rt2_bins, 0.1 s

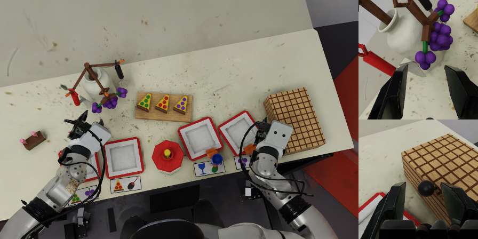R 259 -320 80, 77 -48 -42, -53 -85 0, 39. L 356 140 110, 86 -30 -40, -50 -61 -61, 40. Camera 68 -26 935, 28 -6 -96, -20 -98 0

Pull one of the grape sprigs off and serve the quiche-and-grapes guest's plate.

0 128 128 130 127 128 128 131 128 128 128 128 128 128 124
